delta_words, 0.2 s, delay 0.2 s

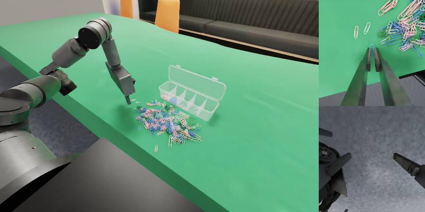R 365 945 -195, 10 99 5, 84 -6 -53, 92. L -142 407 484, 9 99 7, 54 1 -84, 7. Base. Head 35 42. Camera 447, 0 67 74, 100 0 0

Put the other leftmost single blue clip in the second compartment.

R right 0 L right 51 up 15 away 31 tipaway 1 ccw 3 tipright 3 close 4 B500500502 E500500
